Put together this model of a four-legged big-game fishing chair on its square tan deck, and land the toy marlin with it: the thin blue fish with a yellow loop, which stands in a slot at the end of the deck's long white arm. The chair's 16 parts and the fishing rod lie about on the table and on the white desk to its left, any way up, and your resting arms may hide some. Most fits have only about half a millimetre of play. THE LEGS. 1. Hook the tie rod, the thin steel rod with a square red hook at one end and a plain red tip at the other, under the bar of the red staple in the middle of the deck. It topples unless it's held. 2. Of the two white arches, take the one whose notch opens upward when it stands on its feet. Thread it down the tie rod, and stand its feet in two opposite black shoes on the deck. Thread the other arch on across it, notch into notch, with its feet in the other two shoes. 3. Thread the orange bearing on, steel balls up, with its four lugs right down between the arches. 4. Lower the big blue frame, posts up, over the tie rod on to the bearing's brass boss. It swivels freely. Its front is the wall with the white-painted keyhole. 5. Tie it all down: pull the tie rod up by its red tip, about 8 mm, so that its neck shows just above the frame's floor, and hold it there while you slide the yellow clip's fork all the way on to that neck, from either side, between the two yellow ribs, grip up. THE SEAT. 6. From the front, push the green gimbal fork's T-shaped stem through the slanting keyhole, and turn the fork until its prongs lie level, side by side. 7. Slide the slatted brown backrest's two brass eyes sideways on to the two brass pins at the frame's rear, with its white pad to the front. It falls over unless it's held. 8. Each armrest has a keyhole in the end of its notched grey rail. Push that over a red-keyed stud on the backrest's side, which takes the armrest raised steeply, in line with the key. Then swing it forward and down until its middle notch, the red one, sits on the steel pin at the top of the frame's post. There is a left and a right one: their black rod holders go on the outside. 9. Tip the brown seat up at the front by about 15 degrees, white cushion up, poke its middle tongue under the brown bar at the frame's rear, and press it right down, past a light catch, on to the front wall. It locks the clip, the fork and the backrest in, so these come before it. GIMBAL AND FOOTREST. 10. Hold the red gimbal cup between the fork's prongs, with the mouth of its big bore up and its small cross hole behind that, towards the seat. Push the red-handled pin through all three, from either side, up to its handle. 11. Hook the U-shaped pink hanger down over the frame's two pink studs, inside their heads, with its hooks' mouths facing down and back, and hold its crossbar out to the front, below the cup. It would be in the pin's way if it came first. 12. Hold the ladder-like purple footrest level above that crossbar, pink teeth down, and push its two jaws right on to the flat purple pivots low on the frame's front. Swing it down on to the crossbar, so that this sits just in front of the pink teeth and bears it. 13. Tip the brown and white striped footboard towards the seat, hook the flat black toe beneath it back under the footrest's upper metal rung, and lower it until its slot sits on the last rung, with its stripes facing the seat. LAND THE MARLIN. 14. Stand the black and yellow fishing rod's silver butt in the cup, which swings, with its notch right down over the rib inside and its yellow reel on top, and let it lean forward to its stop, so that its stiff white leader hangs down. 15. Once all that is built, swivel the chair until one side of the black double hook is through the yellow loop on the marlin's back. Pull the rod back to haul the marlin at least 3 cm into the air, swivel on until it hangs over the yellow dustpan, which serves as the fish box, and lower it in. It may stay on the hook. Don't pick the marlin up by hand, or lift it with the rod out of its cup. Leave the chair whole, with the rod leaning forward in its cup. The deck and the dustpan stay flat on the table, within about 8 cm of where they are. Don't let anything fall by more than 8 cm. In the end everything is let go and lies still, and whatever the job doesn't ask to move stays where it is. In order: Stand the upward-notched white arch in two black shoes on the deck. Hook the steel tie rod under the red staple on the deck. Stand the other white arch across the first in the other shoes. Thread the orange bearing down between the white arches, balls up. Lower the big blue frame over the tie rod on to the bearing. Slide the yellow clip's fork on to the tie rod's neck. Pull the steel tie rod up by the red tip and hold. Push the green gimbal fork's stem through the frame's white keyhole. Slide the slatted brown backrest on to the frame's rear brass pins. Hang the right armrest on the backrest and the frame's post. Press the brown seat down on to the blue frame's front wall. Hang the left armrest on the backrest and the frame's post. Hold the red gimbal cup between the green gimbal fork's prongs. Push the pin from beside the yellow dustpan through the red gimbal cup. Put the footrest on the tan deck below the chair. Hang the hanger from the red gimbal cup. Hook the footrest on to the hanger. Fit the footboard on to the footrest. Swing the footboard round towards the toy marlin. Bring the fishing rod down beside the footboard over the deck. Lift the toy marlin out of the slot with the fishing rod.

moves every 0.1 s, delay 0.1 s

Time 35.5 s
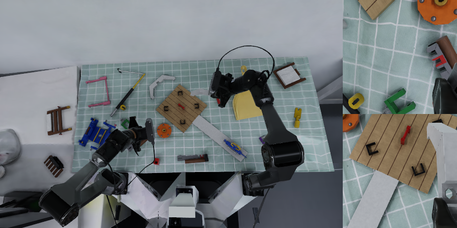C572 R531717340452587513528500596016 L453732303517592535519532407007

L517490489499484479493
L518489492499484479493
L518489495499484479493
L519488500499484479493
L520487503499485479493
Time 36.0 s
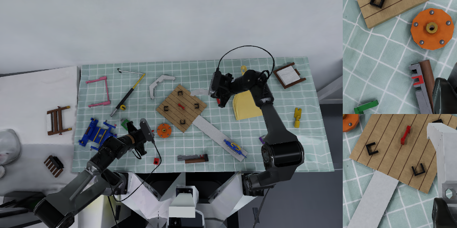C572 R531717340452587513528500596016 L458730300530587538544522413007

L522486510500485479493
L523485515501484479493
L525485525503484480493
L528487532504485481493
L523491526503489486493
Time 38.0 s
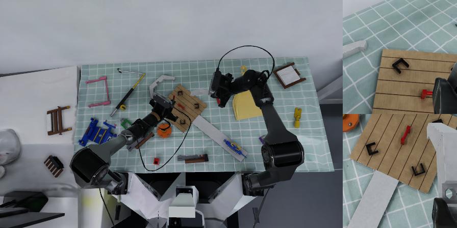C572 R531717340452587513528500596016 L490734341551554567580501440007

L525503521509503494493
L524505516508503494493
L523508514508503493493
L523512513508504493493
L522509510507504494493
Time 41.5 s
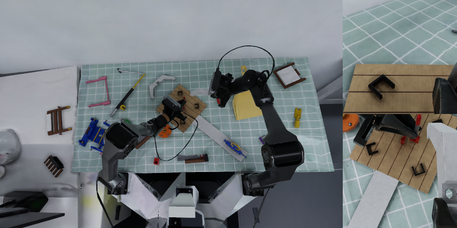C572 R531717340452587513528500596016 L501751346561539569575500433007

L496505501
L496505502
L497505502
L497505502
L497505502
L497504502
L497503502
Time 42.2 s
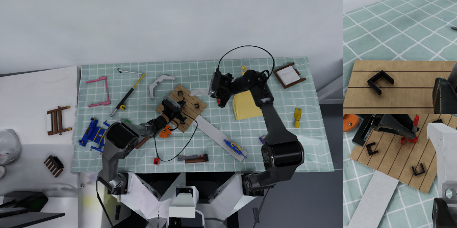C572 R531717340452587513528500596016 L501752345561539568574500433007

L498501501
hold
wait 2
L500500500500499500493
L500500500500498500493
hold
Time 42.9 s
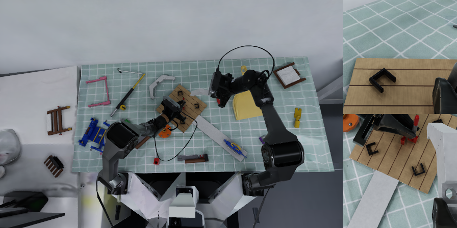C572 R531717340452587513528500596016 L500752346561540569575500434007

hold
hold
L502500498
L502500499
hold
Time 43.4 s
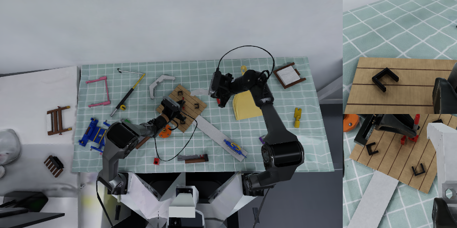C572 R531717340452587513528500596016 L500752346560540570576500435007

hold
hold
L499500499499499500493
L498500498499498500493
L496501497
L495500495
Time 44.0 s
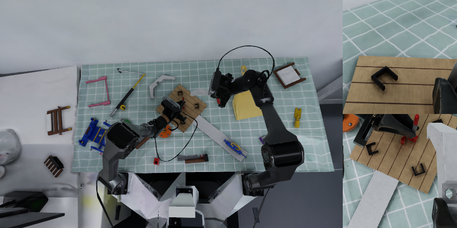C572 R531717340452587513528500596016 L499753345559540570577499436007

L495498495
L495497495
L495497494
L495497494
L496498495
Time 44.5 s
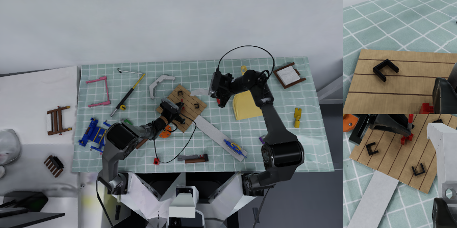C572 R531717340452587513528500596016 L498753344559540570577499436007

L497499497
L498499499
hold
hold
hold
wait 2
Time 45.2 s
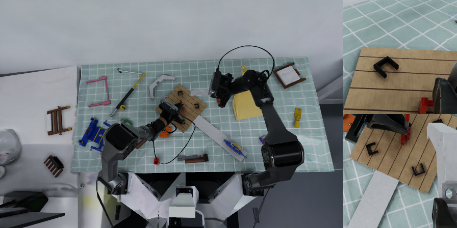C572 R531717340452587513528500596016 L497753343559540570577499436007

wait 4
R490502502 L500501500
R481503504 L501501500
R469506505 L500501501
R462507509
R469506510
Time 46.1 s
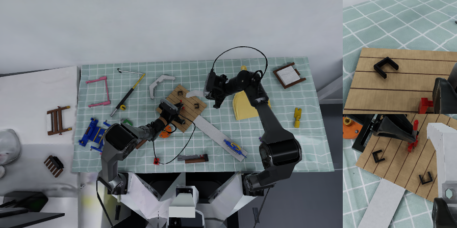C572 R524719339451586511526503596016 L497752343559540570577499436007

R468507509502502500490
R465508508
R467508509502502500490
R467510506
R472510506503501501490
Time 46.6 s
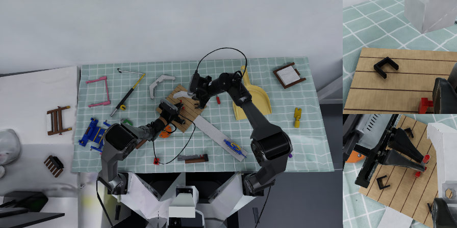C572 R510723340451586510527504596016 L497752343559540570577499436007

R476510506503501501490
R480508506503501501490
R486506505
R491506505
R494507506
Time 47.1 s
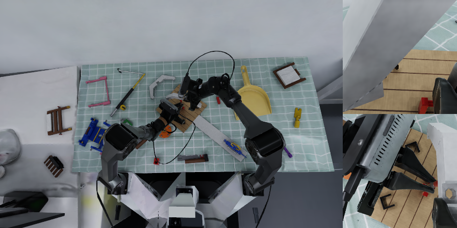C572 R501727340450586511527503596016 L497752343559540570577499436007

R495509505
R495510504
R495511503
R495510503
R496509502
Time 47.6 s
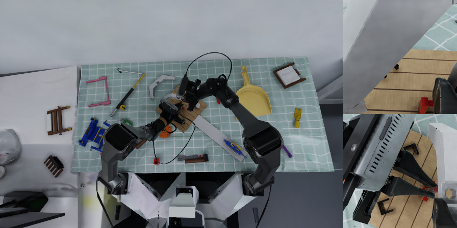C572 R500730340450586512528503596016 L497753343559540570577499436007

R497506502
R497503503
R498502503
R498502503
R498501504
R498501503
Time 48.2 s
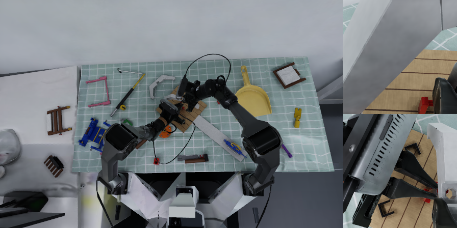C572 R499731340450586512529503596016 L497753343558540570577499436007

R499501503
R499500502
hold
hold
hold
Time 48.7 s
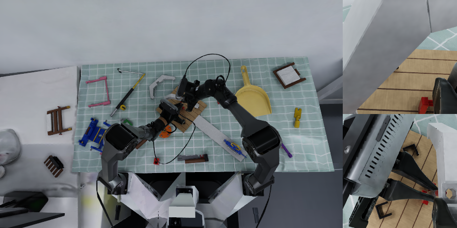C572 R499732341450586513528502596016 L497753343558540570577499436007

R500502501
R499505501
R499507501501500500490
R499508501
R500507500
R500505499
R501502499
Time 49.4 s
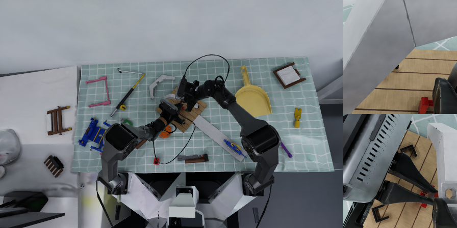C572 R498734342450586514528501596016 L497753343559540570577499436007

R501502498
R501502498
R501501498
R501500499
hold
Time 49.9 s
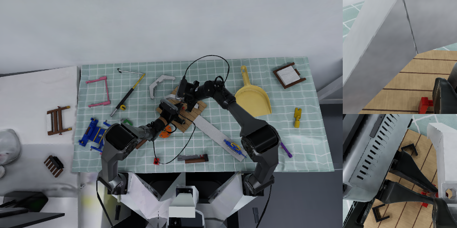C572 R499734341450586514528501596016 L497753343559540570577499436007

hold
R500501500
R500502500501500500490
R500503500
R500503500
hold
R499501501
hold
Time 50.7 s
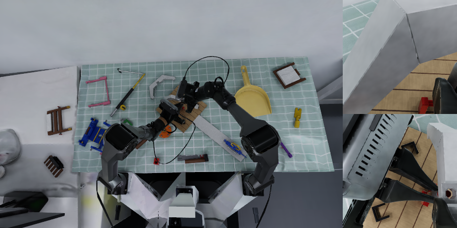C572 R499735341451586514528501596016 L497753343559540570577499436007

R500500501
hold
R501501500
hold
R501501500
R500500500
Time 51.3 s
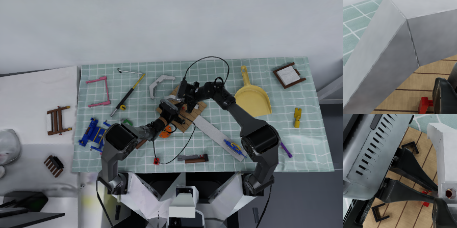C572 R499736341450586514528500596016 L497753343559540570577499436007

R499500500
hold
R499500501
hold
R500500501
R500501501
hold
R500503501
R500505501
R500507500
R501508499
R501506499
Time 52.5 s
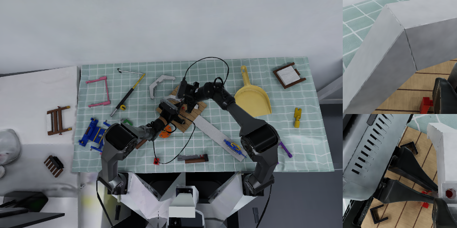C572 R499737341450585515528500596016 L497753343558540570577499437007

R501503500
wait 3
R500503500
R500504500
R500503500 L501500499500500500514
L500500499500500500514
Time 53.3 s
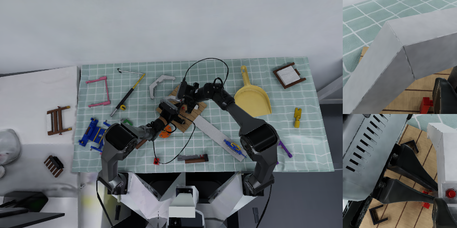C572 R498739341450586514528500596016 L497753343558540571577499437009

L501500499500500500511
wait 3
L494498493
L488494488
L483491481
L480489478
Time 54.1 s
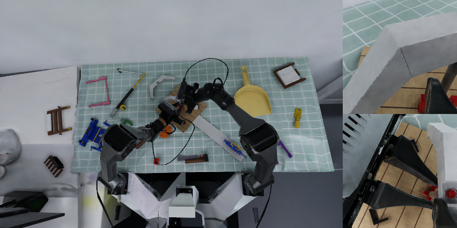C572 R499739341450586514528500596016 L495751341559540571577499436020

L479489476499499501500
L479489477
L485493483
R500504500500495499490 L491497490
R500509500500490499490 L495500495
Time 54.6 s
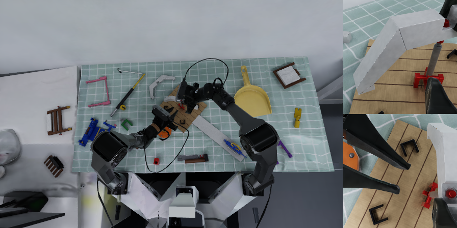C572 R498739341450586514527500596016 L489746334558540571577499437020

R500511500500486499490 L496501496
R501510501500484500490 L496502496
R501508501500485500490 L496502497
R501507502500487500490 L497502498
R500505501500489500490 L498502499
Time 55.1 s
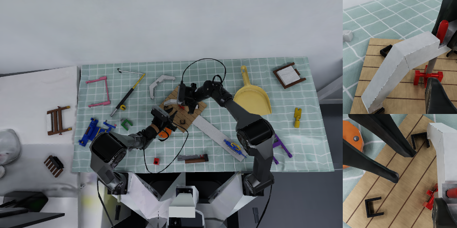C572 R498745341449586506510499599016 L488746333558540571578499437020

R501505501500489500490
R501505501500489500490
R501505502499489501490
R501502501499493501490
R501499501499496501490
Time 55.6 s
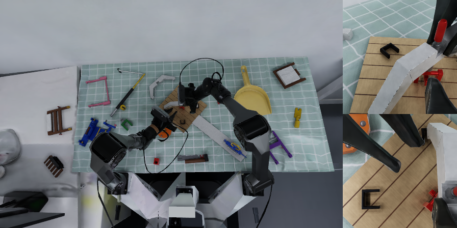C572 R498748342449586498495499600016 L488746333558541571578499437020

R501497500
R502497500
R502497500
R502497500
R501498500
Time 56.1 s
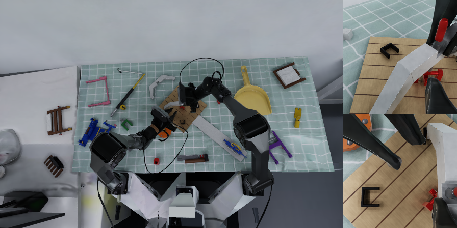C572 R498748342449586497493499600016 L488746333558541571578499437020

hold
hold
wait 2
R501501501
R501503501
R501504500
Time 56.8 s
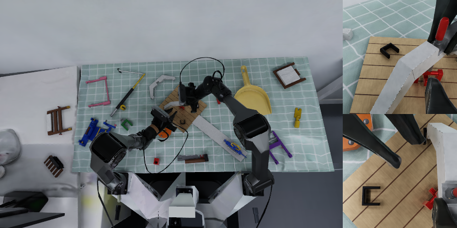C572 R498748342449586497493500600016 L488746333558541571578499437020

R501504500500501499490
R501503500
R500503500
R500503500
R500503500500500499490
R500503500
R501503500
R501502500501501500490
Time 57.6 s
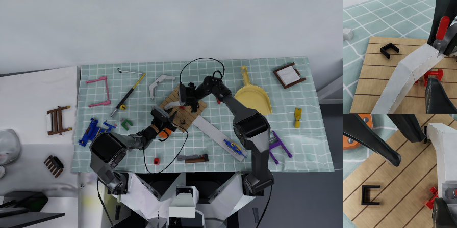C572 R498749342449586496493500600016 L488746333558541571578499437020

R501502500
R501502499500500500490
R500501499500499500490
hold
R499500499
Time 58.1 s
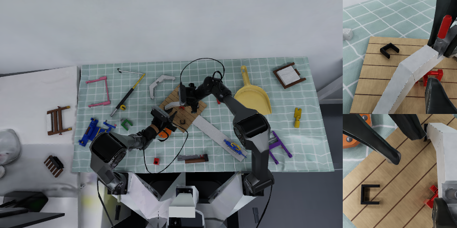C572 R499749342449586497494500600016 L488746333558541571578499437020

hold
R499500500500501500490
R499501500500500500490
R499501501
R500502500
R500503500
R500504500
R500505500
R500504500
R500503499
R500502499
R500502499
R500502499
R500502499
R500502499
hold
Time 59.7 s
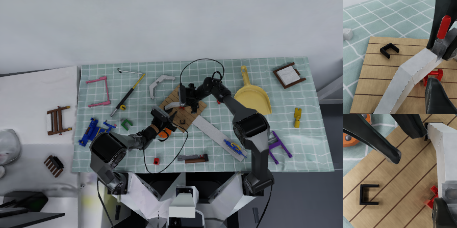C572 R499750342449586497493500600016 L488746333558541571578499437020

hold
R500501500500500500514
R500501500500500500514
R500501500500500500512
hold
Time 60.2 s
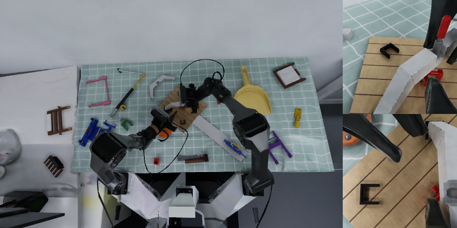C572 R499751342449586497494500600028 L488746333558541571578499437020

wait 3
R502493500
R505488500
R511478501
R517469501
R515473502
R510481502
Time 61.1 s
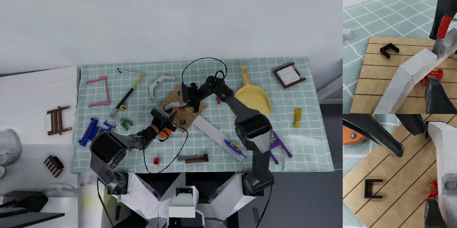C572 R502746342448586496493500600028 L488746333558541571578499437020

R505489502
R503492502
R503491502
R503491502
R503493502
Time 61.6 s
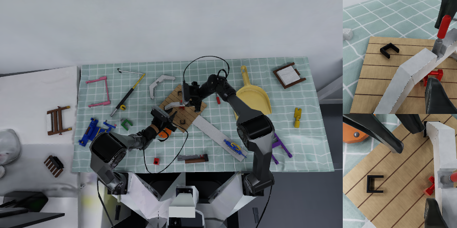C572 R502744342448586496493500600029 L488746333558541571578499437020

R502495502
R501498501
hold
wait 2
R505490499500503500500 L492492494501500500500
R509479498501505500500 L485485489502499501500
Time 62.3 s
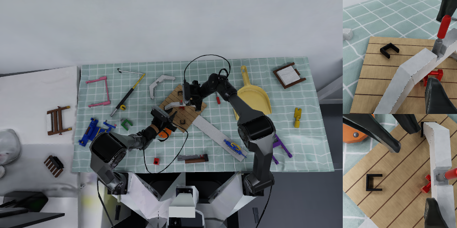C572 R503742342448586498494499600028 L488746332558541571578499437020

R515467494502512500500 L482475505502497505525
R518462490502517500500 L483471525502495510525
R518466488501519500500 L485479539498494513513
R516471490502518501500 L490486545495494514500
R514477493502517502500 L492493542493495513500
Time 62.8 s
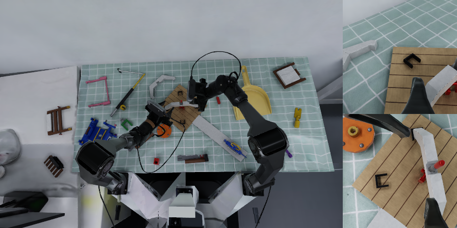C572 R509726338449585510513496599029 L482738341549547574580509441045

R514479492502517503500 L490495541491496514500
R515478491503518503500 L488497541489497515500
R513482492503516503500 L488500534489498513500
R515481491503517504500 L485499532486499513500
R516480488504519506500 L482497532484500514500
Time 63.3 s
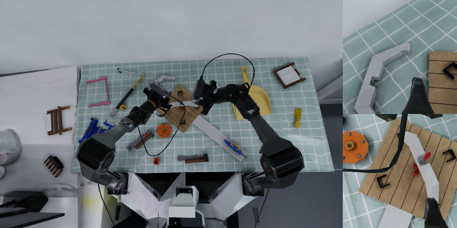C572 R515716334449583525535494593029 L477736357535563569581517444045

R512486491503514505500 L487497523487501511500
R512485491503515506500 L484496518485502509500
R514484488503517507500 L480495518483503510500
R518481484504520510500 L476493516479505511500
R519480483505520511500 L473492513478506511500
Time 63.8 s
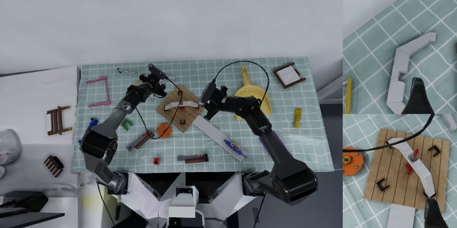C572 R521707328450577540557494582029 L470733367525581553576517438045

R517483484505519511500 L474499505476507509500
R516486485504517511500 L475506501476508508500
R512490489504514509500 L483520498479506506500
R508494492503510507500 L490528497484505504500
R505497496502507505500 L495530498488503502500
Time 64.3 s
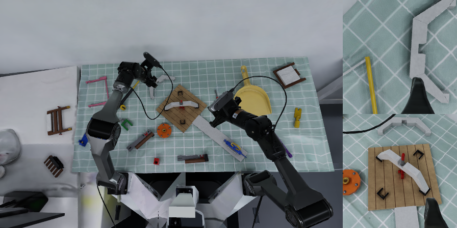C572 R528701321451567555574499567029 L460737370518595526570506429045

R504498497502504504500 L499526499491502501500
R501500499502502503500 L500514500495502500500
L501509500
R498501502 L501508501
R498501502 L502509501
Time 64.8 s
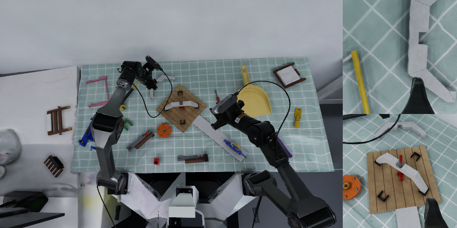C572 R529700320451565558576500565029 L460745370518597519568502427045

R498501502 L502510501
R499501502 L502511500
L502511500498500499500
L502511500
L502509500
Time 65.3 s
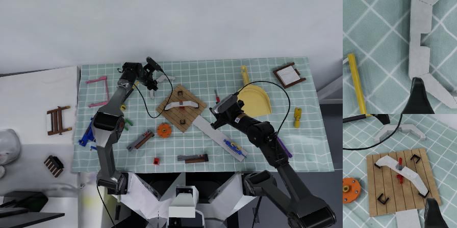C572 R529700320450564559577500564029 L460749370518597518568501427045

L501505500
L501502500
hold
hold
hold
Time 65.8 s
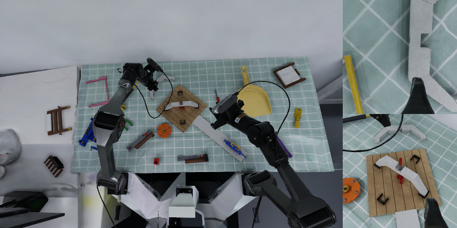C572 R529700320450564559576500564029 L460750370518597518568501427045

L500508504
L499514509
L499520512
L500518514502500500500
L501514514
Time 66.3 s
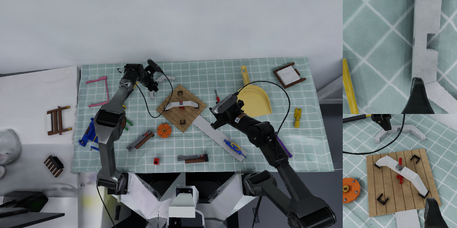C572 R529700320450564559576500564029 L460756371518597516568499427045

L502509512
L502507510
L502505508
L502504508
L502504508
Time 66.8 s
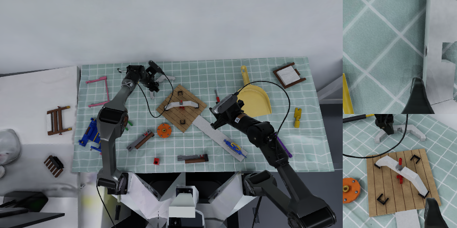C572 R529700320450564559576500564029 L460762374518597517568500427045

L502504507
L502504507
L502502506
L502499505502500500460
L502496505502500500460
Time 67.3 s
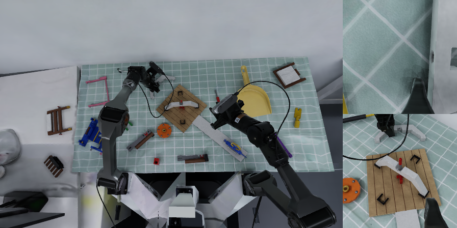C572 R529700320450564559576500564029 L460765374518597517568500427038

L502495505502500500469
L502496504502500500477
L501496504502500500477
L501496504502500500477
L500496504
L500497503
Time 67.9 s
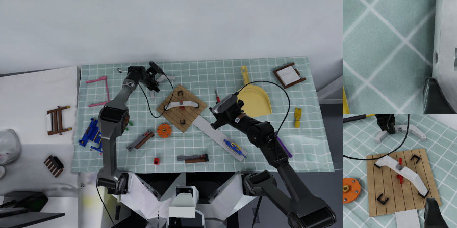C572 R529700320450564559576500564029 L460765375518597518569501427023

L500498502
hold
hold
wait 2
R502491496 L501489502502501501490
R505482493 L501478503504502502490
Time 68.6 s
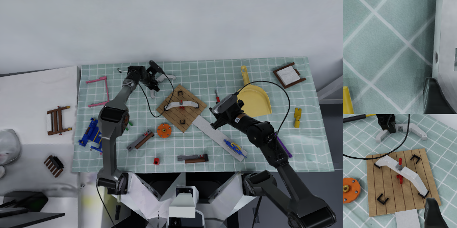C572 R529700320451564558576500564029 L460764376518597519568502427024

R509472488 L502471508509506505490
R512464486 L504467512514509507490
R514476487499503500500 L508469514517511509490
R515491489497505500500 L510473516519513509490
R518507489494509501509 L512478513519514509490
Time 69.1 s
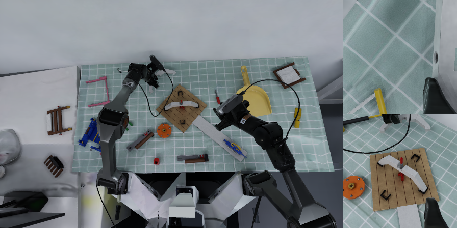C572 R532693316451566557577502564029 L460754381513594533562519423024

R521515489492511501509 L513480512519514509490
R522525489490513502505 L515479511519515509490
R521530491489514502500 L517478511519515509490
R513531497491511502500 L520477509518516508490
R505528503495508501500 L523477508518516507490
